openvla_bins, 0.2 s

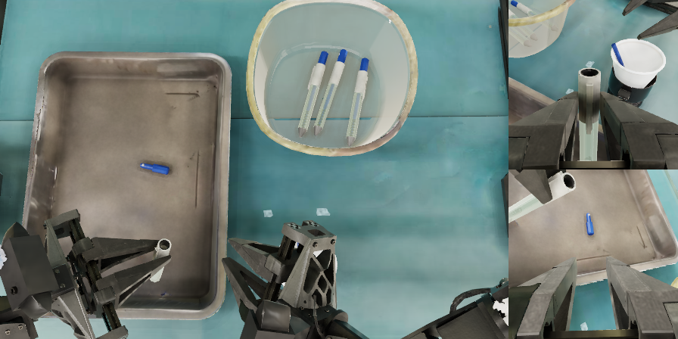R -23 94 606, -68 -39 62, 29 -92 -26, 21. L -110 97 632, 85 -30 43, 46 82 -33, 14. Camera 812, 0 -26 -97

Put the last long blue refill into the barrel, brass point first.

134 126 131 131 147 106 83 128 128 128 128 128 128 0
